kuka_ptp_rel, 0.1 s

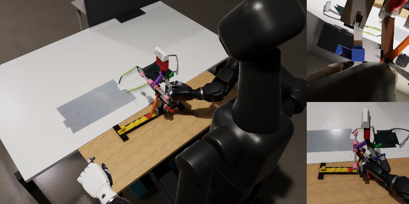R joints -73 -37 103 -31 -115 1 52, 447 -42 156, 97 -10 -23, 0 93 -38, 15, tips -31 89 169, -32 130 175, -33 99 117, -52 101 114, -69 103 109. L joints 14 17 55 -35 17 -7 -41, 277 397 162, 78 -40 -49, 63 45 64, 31, tips -7 86 173, -7 137 185, 6 98 122, 25 101 123, 44 103 122. Camera -267 552 1054, 55 -39 -74, -58 -81 0

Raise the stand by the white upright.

R: PTP_REL {A1 -0.43, A2 0.40, A3 0.21, A4 -0.09, A5 0.55, A6 -0.72, A7 0.53}
R: GRIP(0.0)
L: GRIP(32.9)
